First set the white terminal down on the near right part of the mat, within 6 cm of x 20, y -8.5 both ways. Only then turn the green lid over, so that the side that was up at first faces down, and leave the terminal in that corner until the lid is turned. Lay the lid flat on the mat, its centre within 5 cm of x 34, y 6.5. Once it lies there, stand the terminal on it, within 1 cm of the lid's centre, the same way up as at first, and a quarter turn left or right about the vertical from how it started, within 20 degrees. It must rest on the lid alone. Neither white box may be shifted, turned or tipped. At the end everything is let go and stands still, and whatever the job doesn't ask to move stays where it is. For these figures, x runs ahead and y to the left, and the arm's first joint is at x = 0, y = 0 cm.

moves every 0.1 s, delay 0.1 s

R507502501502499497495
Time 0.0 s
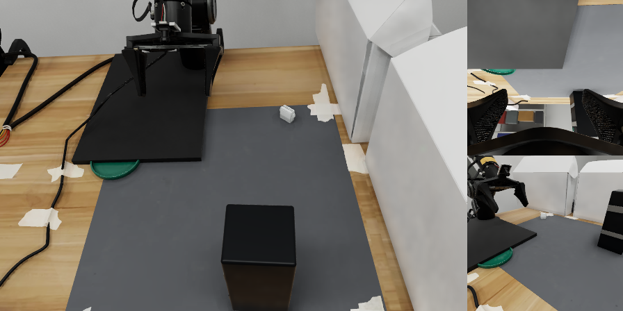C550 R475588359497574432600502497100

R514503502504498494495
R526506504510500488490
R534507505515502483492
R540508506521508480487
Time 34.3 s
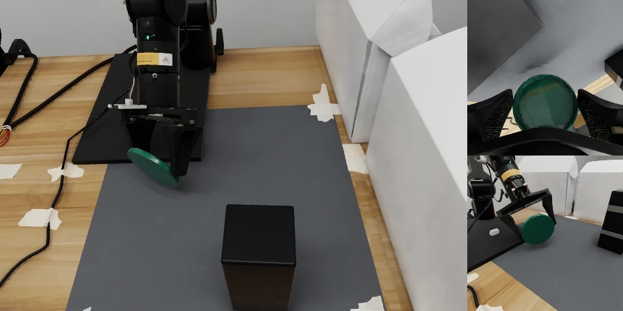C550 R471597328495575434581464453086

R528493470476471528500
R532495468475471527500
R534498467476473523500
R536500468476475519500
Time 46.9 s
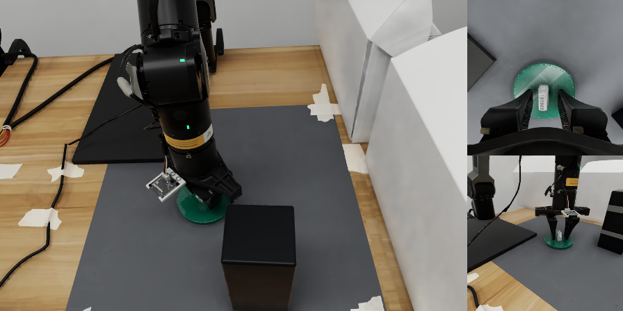C550 R486606319503600503572500431035

R499470505
R499457510
R498456520
R497461529
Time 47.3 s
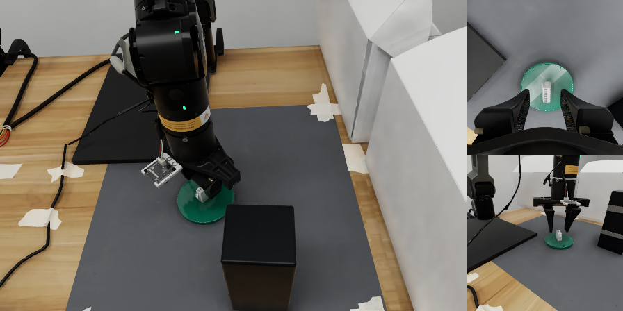C550 R486598321503600504572501431041

R497472528
R497481525
R498489515
R499493509
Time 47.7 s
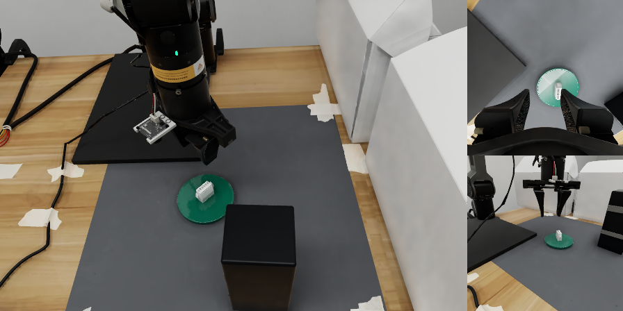C550 R485589328503600503572500431041

R499496505
R499496504
R499496503
R500496503
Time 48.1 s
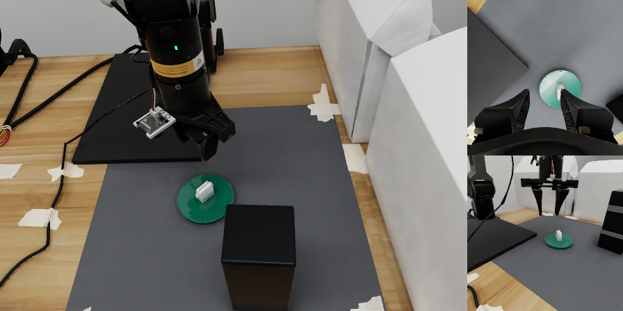C550 R485589329503600503572500431041

R500497502
R500498501
hold
hold
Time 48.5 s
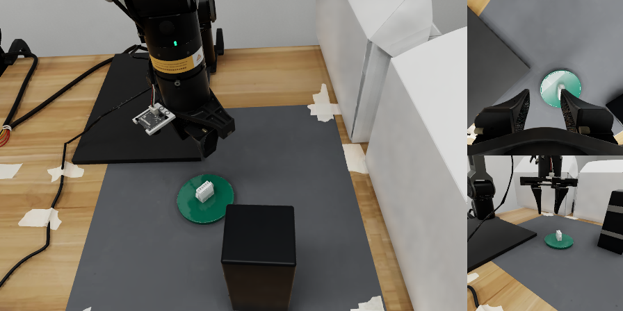C550 R485588330503600503572500431041

hold
hold
hold
hold
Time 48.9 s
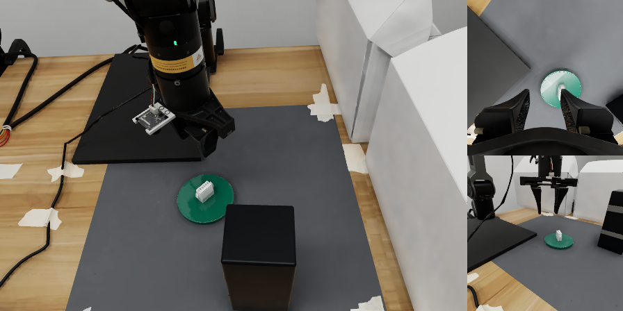C550 R485588330503600504572500431041

hold
hold
hold
hold
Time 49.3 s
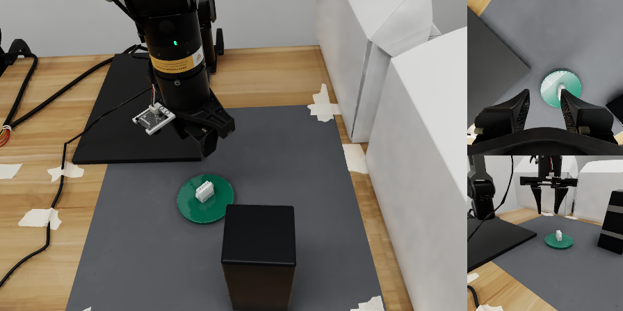C550 R485588330503600504572500431041

hold
hold
hold
hold
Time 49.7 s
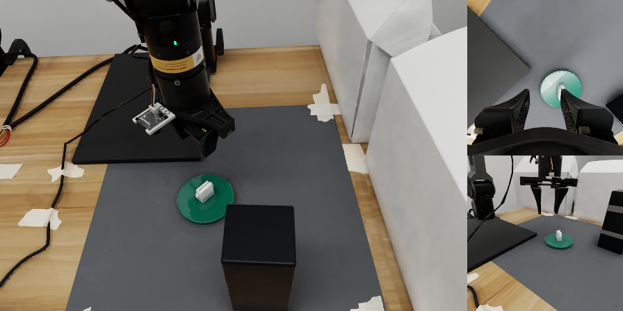C550 R485588330503600504572500431041

done
